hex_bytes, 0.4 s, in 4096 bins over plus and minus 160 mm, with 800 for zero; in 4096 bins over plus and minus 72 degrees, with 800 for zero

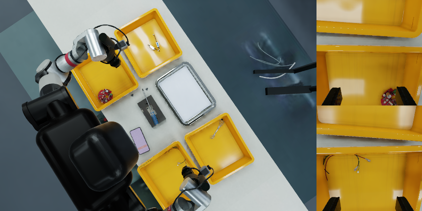R 167 1040 -334, 6 100 -1, 52 -4 -85, 63. L -237 1036 289, 12 99 2, 57 -5 -82, 62. Camera 1221, 0 100 3, 100 0 0

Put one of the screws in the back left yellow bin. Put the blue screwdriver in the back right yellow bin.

80E6868197F87F78F14B37F49198667AA81E8DF87E
